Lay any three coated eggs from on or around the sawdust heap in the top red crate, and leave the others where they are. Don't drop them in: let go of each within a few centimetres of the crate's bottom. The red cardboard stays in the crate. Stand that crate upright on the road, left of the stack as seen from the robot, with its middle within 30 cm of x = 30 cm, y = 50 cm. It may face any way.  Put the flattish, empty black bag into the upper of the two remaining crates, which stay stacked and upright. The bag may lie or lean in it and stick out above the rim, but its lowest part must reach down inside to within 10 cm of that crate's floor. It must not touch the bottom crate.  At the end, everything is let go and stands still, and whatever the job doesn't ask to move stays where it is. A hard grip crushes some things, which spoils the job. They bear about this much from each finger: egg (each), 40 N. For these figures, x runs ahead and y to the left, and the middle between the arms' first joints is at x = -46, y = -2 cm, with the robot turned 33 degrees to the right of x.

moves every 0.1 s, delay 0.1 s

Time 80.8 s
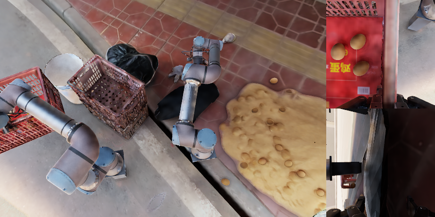C564 R576887500501547412503588547071 L309777349500600501542501409012

L426614507500522500490
L442593504500518500490
L442606498500520500490
L444619491499522500490
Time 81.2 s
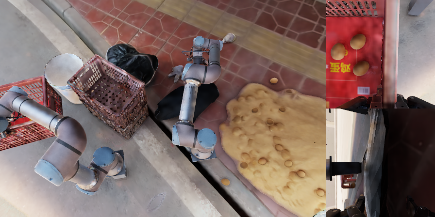C564 R576887500501547412503588547071 L293801350500600501527501404012

L457597491499518500490
L458614484499521500490
L463626477499523500490
L473602480500519500490
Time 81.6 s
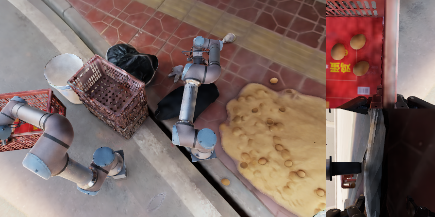C564 R576887500501547412503588547071 L282827347500600501510501401012

L477614473500521500490
L485620467500522500490
L490596473500517500490
L497602468499519500490
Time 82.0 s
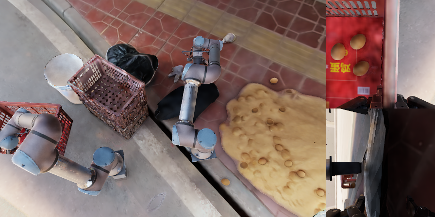C564 R576887500501547412503588547071 L276854340500600501492501400012

L503601465499519500490
L508602462499520500490
L512596463499519500490
L514581467500516500490
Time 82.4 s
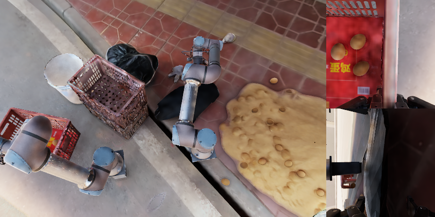C564 R576887500501547412503588547071 L277878332500600500477500403012

L513561475500512500490
L510540483500508499490
L507523490500504499490
L504512495
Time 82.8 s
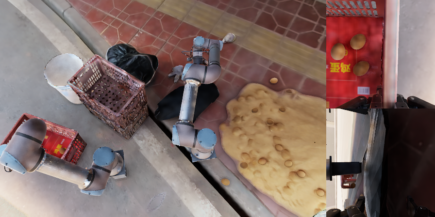C564 R576887500501547412503588547071 L280891326500600500468500405012

L503507498
L502504499
L502503500
L501502500
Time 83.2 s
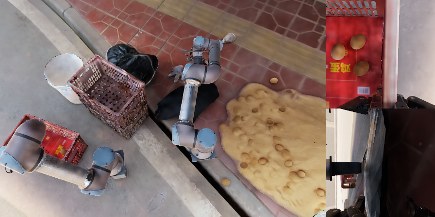C564 R576887500501547412503588547071 L280893326500600500467500406012

hold
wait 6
L499508500
L499525500
L500534500
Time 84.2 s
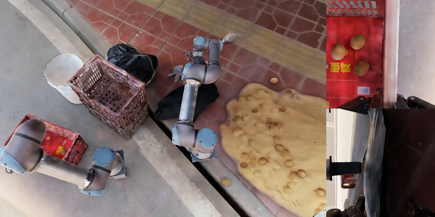C564 R576887500501547412503588547071 L281894326501600500467500406012

L500531500
L500522500
L500513500
L500506500
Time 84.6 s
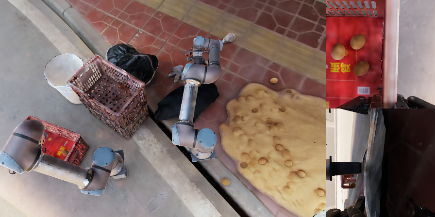C564 R576887500501547412503588547071 L281901326500600500467500406012

L500503500
L501502499
hold
L500501499500500500540
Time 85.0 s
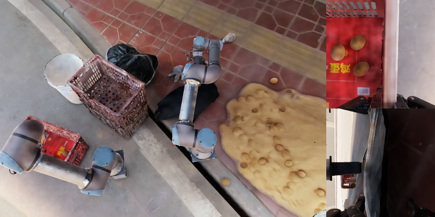C564 R576887500501547412503588547071 L281902326500600500467500406012

L501500499500500500540
L501500499500500500540
L501499499500500500540
L501499500500500500540
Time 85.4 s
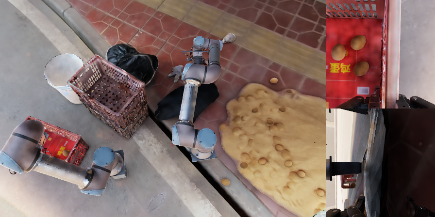C564 R576887500501547412503588547071 L281902326500600500467500406033

L500499500500500500540
L500499500500500500528
L500499500500500500524
L500500500500500500519
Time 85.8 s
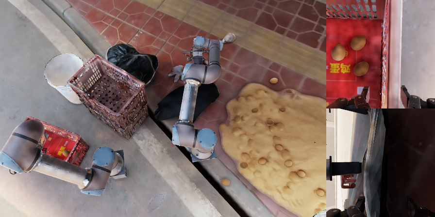C564 R576887500501547412503588547071 L281901326500600500467500406067

L500500500500500500507
hold
hold
hold
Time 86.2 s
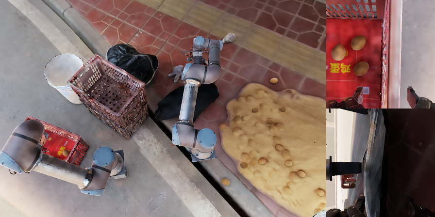C564 R576887500501547412503588547071 L281901326500600500467500406075

L497491500
L491465497
L484429493
L481392487
L485367482
L490390484
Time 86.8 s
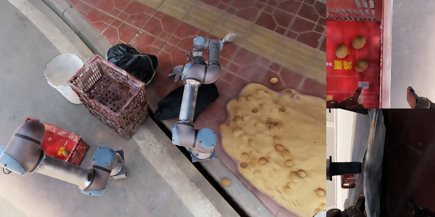C564 R576887500501547412503588547071 L277884324500600500467500406075

L497394483
L502416485
L503440489
L502461493
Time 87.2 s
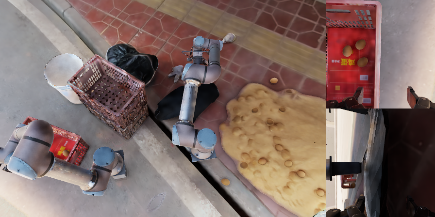C564 R576887500501547412503588547071 L277859320500600500467500406075

L501479496
L500489498
L500495499
L499497500
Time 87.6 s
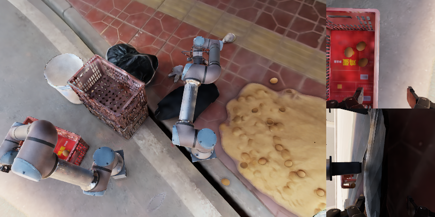C564 R576887500501547412503588547071 L277855319500600500467500406075

hold
hold
hold
hold
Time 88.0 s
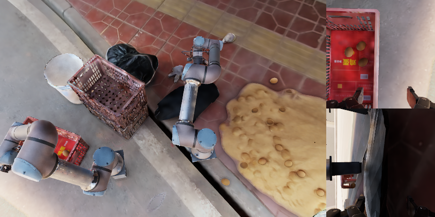C564 R576887500501547412503588547071 L277854319500600500467500406075

hold
R500506488496500501500
R500517462489499502500
R498525435481498503500
R498526428480498503500
R498519442484499503500
R499512461490499502500
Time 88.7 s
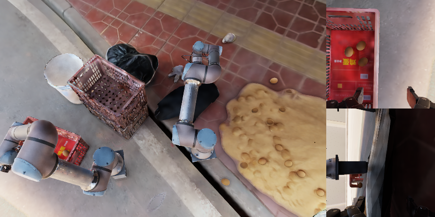C564 R576893486502534406501594534071 L277854319500600500467500406075

R500505478494500501500
R501502489
R501500495
R501500498
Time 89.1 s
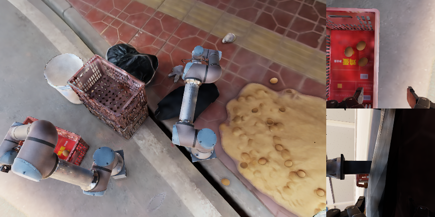C564 R576894480501529404500596529071 L277854319500600500467500406075

hold
hold
hold
R500499501501500500460
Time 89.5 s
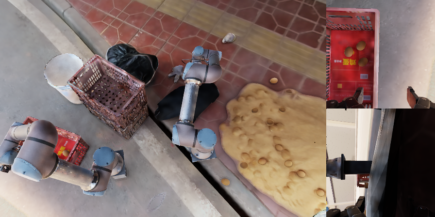C564 R576894480501529404500596529071 L277854319500600500467500406075

R500499501501500500460
R500499501501500500460
hold
R500500500500500500460
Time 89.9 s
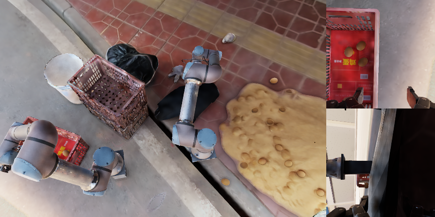C564 R576894480501530404500596530047 L277854319500600500467500406075

R499500500500500500460
R499500500500500500465
R499500500500500500465
R500494500500500500465
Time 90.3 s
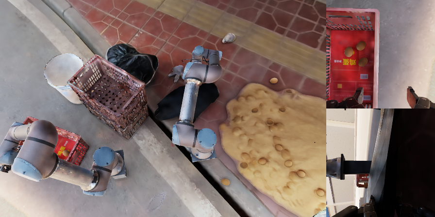C564 R576894480501530405500596530035 L277854319500600500467500406075

R500488500
R500483500
R500479500
R500477500
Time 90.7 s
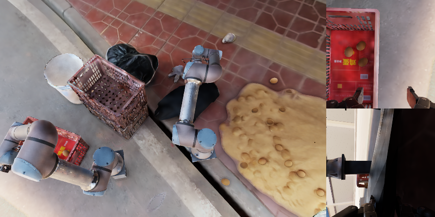C564 R576891480501530405500595530034 L277854319500600500467500406075

R500476500
R500475499
R500475499
R500480499
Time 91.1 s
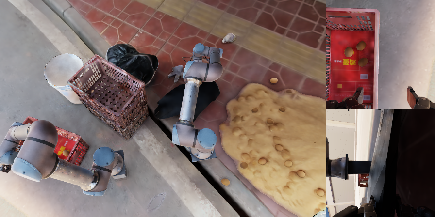C564 R576885480501530405500595530034 L277854319500600500467500406075

R500486500
R500492500
R500495500
R500498500
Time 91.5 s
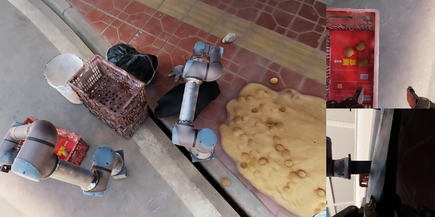C564 R576882480501530405500595530034 L277854319500600500467500406075

hold
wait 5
R497495503501498501490
R490480511505494503490
R478456522511487507490
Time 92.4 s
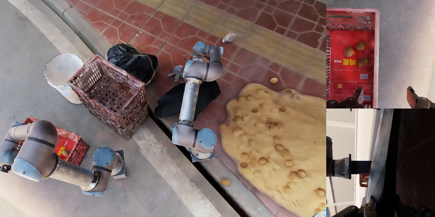C564 R576881480502530405499595530034 L277854319500600500467500406075

R462426534519478511490
R445395542526469515490
R452411533522473513490
R438388533525466516490
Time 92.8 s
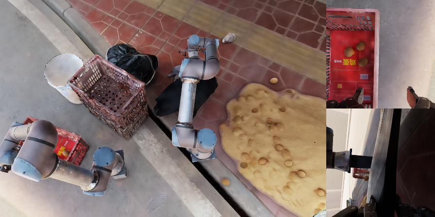C564 R566863489515546412483589543034 L277854319500600500467500406075

R452416522518474512490
R436389519522466514490
R449414512517474511490
R432384507521464514490
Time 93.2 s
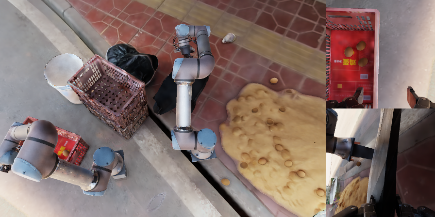C564 R552839494529562427461577550034 L277854319500600500467500406075

R447409503516472510490
R430379494520462513490
R446406492516470510490
R432379480520461511490
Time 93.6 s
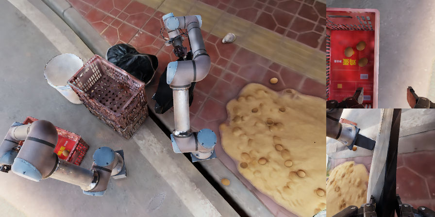C564 R537814494539575447440565547034 L277854319500600500467500406075

R449407482515470508490
R439383468518462509490
R454411473514471507490
R448392460516464508490
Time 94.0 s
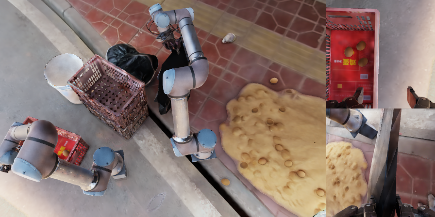C564 R524788488544585470423553536034 L277854319500600500467500406075

R447383449518461508490
R458406456514468506490
R461405451515468505490
R468417453513472504490
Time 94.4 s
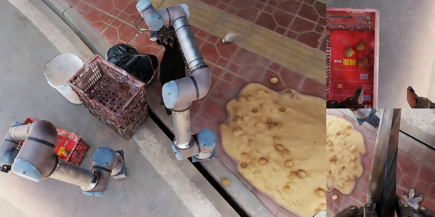C564 R513763477544590494412544518034 L277854319500600500467500406075

R476433460511477503490
R484453471507484502490
R491472482504490501490
R495486490502495500490
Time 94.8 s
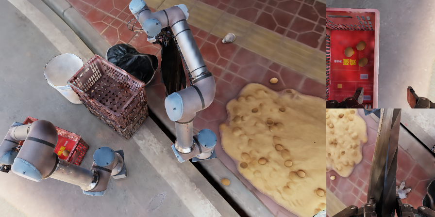C564 R508748468541591509409541506034 L277854319500600500467500406075

R498493495
R499497498
hold
hold
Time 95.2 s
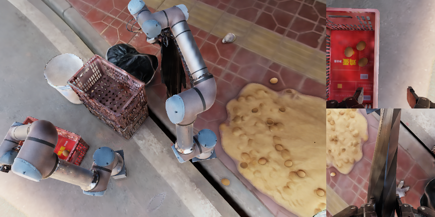C564 R507746467541591511409541504034 L277854319500600500467500406075

R492497500502499502490
R471488499508496507490
R441472496516492515490
R407451489525487524490
R378429478531482533490
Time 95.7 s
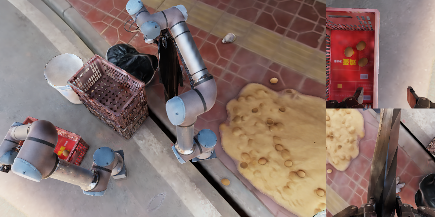C564 R498742466533592520406533503034 L277854319500600500467500406075

R398438479526485528490
R387421465528482533490
R419440471520486524490
R410424458522483528490
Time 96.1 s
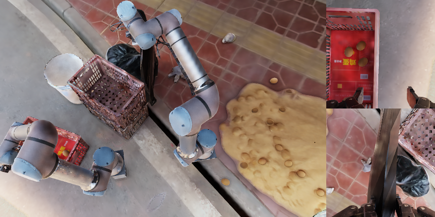C564 R472725459504590544400507494034 L277854319500600500467500406075

R409414446522481531490
R428429454518485525490
R434428450516485525490
R450442458513488519490
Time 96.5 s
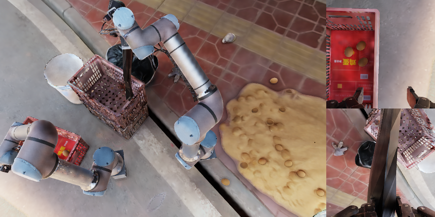C564 R453707447477580556403487480034 L277854319500600500467500406075

R466459469509491514490
R479474480505494509490
R489487489503497505490
R494495495
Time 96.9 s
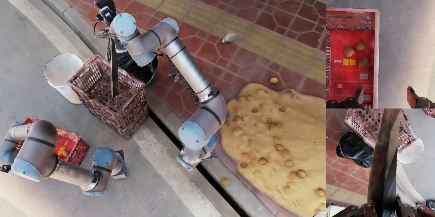C564 R446698439464573559407478471034 L277854319500600500467500406075

R497498498
hold
hold
hold
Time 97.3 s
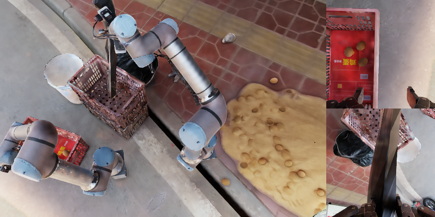C564 R445697439463572559407477471034 L277854319500600500467500406075

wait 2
R495506503500499498490
R479521509503495494490
R455545515507488487490
R428574518512481479490
R403604515517474472490
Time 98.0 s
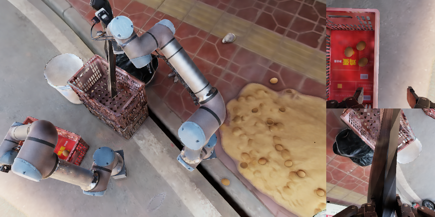C564 R438703441464572560408483465034 L277854319500600500467500406075

R419589510514478476490
R407609499517474472490
R432583496513481479490
R420605484516477474490
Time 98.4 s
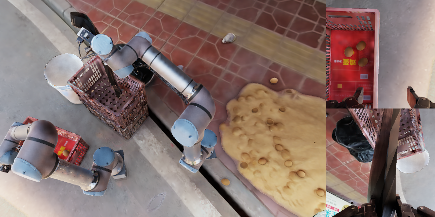C564 R417727442467571563416509446034 L277854319500600500467500406075

R441582485512482480490
R430605472516477475490
R427623459518474471490
R441602463515479476490
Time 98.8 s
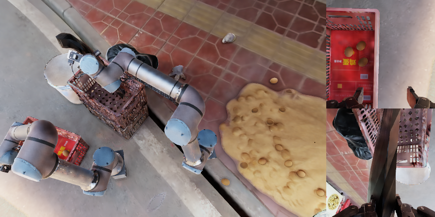C564 R400750437469568566430531435034 L277854319500600500467500406075

R444612453517477474490
R452609448517478474490
R465585458513483480490
R472578458512484481490
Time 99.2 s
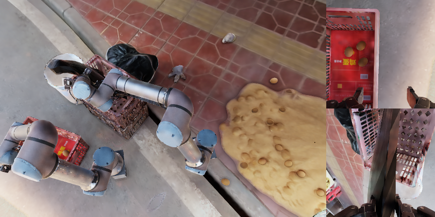C564 R387776425470564570452553430033 L277854319500600500467500406075

R481560467509488486490
R488542476506492490490
R493526485504495494490
R496515492502497496490
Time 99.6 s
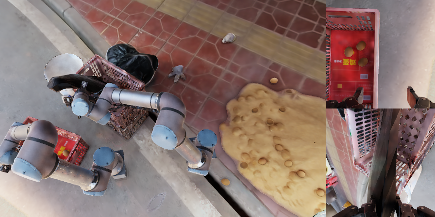C564 R383789417470562572465563431033 L277854319500600500467500406075

R498508496
R499504498
R499503499
hold
